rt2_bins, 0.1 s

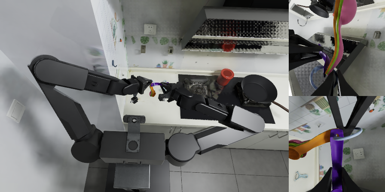R 336 -127 513, 70 65 -30, 45 -8 89, 14. L 339 -59 531, 51 -76 -39, 69 64 -34, 6. Camera -185 -45 1271, 51 1 -86, 5 -100 1

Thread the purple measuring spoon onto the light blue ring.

0 128 128 128 129 127 127 154 128 128 128 128 128 128 255
